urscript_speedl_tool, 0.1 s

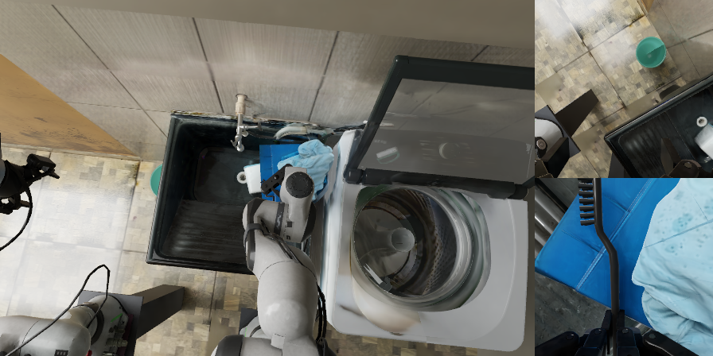R 80 1143 158, 0 100 0, 77 0 64, 7. L -551 803 148, 1 100 0, 62 0 79, 88. Camera 1749, 0 98 22, 100 0 0

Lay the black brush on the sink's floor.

speedl(in_tool([-0.002, -0.009, -0.051, 0.00, 0.00, 0.00]), a=5) # right
rq_move(255) # right
speedl(in_tool([0.000, 0.000, 0.000, 0.00, 0.00, 0.00]), a=5) # left
rq_move(1) # left
